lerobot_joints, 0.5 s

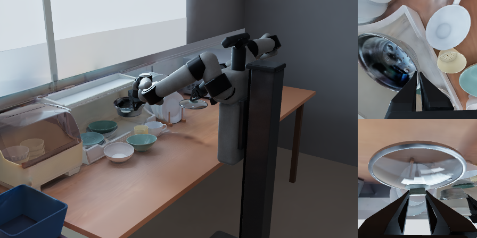R joints -54 92 -69 -121 -92 -16 -14, 470 -319 162, 67 7 -74, -11 99 0, 34. L joints -54 17 -53 -84 -33 22 -68, 633 -18 153, 34 -17 -93, -83 41 -38, 6. Torso joints 560. Base. Camera -786 1539 858, 55 -76 -34, -81 -59 0
{"right_j1.pos": -53.7, "right_j2.pos": 92.0, "right_j3.pos": -68.9, "right_j4.pos": -120.9, "right_j5.pos": -92.4, "right_j6.pos": -16.3, "right_j7.pos": -13.6, "right_grip.pos": 38, "left_j1.pos": -54.1, "left_j2.pos": 17.2, "left_j3.pos": -52.6, "left_j4.pos": -83.9, "left_j5.pos": -33.5, "left_j6.pos": 22.4, "left_j7.pos": -68.0, "left_grip.pos": 6, "t1.pos": 560.0, "forward.pos": 0.0, "left.pos": 0.0, "turn_left.pos": 0.0}

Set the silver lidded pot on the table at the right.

{"right_j1.pos": -53.7, "right_j2.pos": 92.0, "right_j3.pos": -68.9, "right_j4.pos": -120.9, "right_j5.pos": -92.4, "right_j6.pos": -16.3, "right_j7.pos": -13.6, "right_grip.pos": 0, "left_j1.pos": -54.8, "left_j2.pos": 17.3, "left_j3.pos": -53.1, "left_j4.pos": -84.2, "left_j5.pos": -33.3, "left_j6.pos": 22.6, "left_j7.pos": -68.3, "left_grip.pos": 0, "t1.pos": 560.0, "forward.pos": -0.3, "left.pos": 0.1, "turn_left.pos": 0.0}
